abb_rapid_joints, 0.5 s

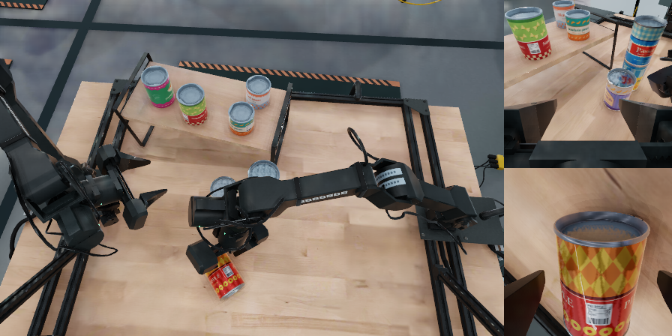R joints 10 144 128 -55 -19 63, -154 85 65, -38 25 -89, 55 -71 -44, 79. L joints -47 56 35 -61 -62 99, -5 246 175, 54 -70 -47, -79 -61 -1, 79. Camera -283 20 810, 45 2 -89, 7 -100 2
T_ROB_R: MoveAbsJ [9.9,144.3,128.3,-54.9,-19.3,63.2], vmax, fine, tool0;
T_ROB_R: g_MoveTo 79.0;
T_ROB_L: MoveAbsJ [-47.0,56.5,35.4,-61.3,-62.1,98.6], vmax, fine, tool0;
T_ROB_L: g_MoveTo 79.3;

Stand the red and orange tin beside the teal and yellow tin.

T_ROB_R: MoveAbsJ [11.0,148.1,129.0,-51.5,-18.5,64.0], vmax, fine, tool0;
T_ROB_R: g_MoveTo 56.6;
T_ROB_L: g_MoveTo 79.7;
